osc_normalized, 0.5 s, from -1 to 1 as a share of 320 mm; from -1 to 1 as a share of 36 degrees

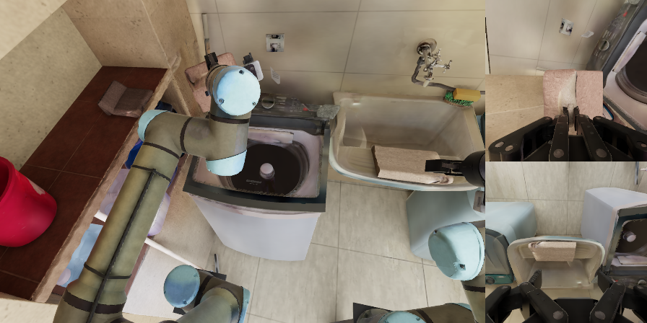R 370 -361 434, 50 2 -87, -1 100 1, 88. L 481 248 593, 72 44 -53, -43 -32 -84, 9. Camera -52 -3 1047, 51 22 -83, 21 -97 -13

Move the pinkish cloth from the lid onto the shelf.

[0.000, 0.000, 0.000, 0.000, 0.000, 0.000, -1.00, -0.018, -0.008, 0.214, 0.146, -0.132, -0.244, 1.00]
